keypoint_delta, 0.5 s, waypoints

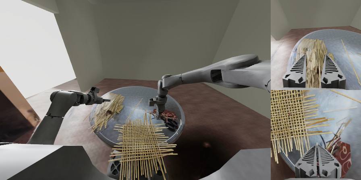R 209 556 518, 0 100 0, 5 1 100, 4. L -293 442 640, 17 59 79, 98 0 -21, 80. Base. Camera 592, 0 46 89, 100 -1 0

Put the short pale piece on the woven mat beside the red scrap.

R462477456498499505503499496 L500500500504500500495500501 B500500500
